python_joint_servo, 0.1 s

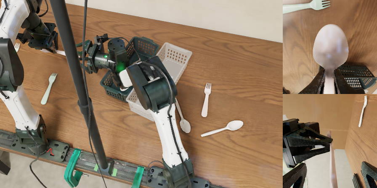R joints 44 125 70 54 -48 84, 316 217 185, -1 100 -1, 9 -1 -100, 74. L joints 14 96 90 -80 14 -75, 312 292 195, 11 -21 -97, 99 1 11, 14. Camera -278 -197 977, 52 14 -84, 26 -97 0
right.servo_j([0.767, 2.175, 1.222, 0.944, -0.833, 1.467])
right.gripper.move(0.074)
left.servo_j([0.238, 1.684, 1.571, -1.404, 0.237, -1.309])
left.gripper.move(0.014)

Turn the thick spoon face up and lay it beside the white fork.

right.servo_j([0.771, 2.178, 1.226, 0.947, -0.829, 1.464])
left.gripper.move(0.000)
